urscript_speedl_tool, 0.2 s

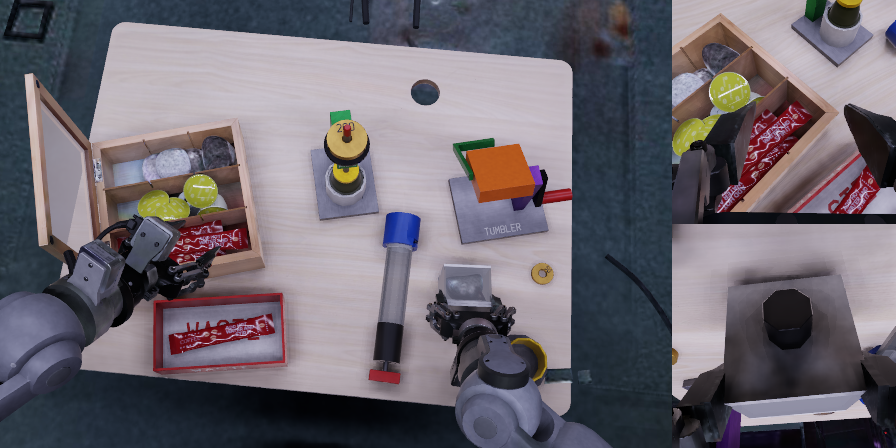R 194 1118 224, 3 80 60, -100 1 5, 70. L -185 973 272, 41 71 58, 81 1 -58, 59. Camera 1165, 0 96 29, 100 0 0

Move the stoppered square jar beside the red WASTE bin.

speedl(in_tool([-0.110, 0.024, -0.109, -0.09, 0.45, 0.19]), a=5) # right
rq_move(172) # right
speedl(in_tool([0.000, 0.000, 0.000, 0.00, 0.00, 0.00]), a=5) # left
rq_move(82) # left
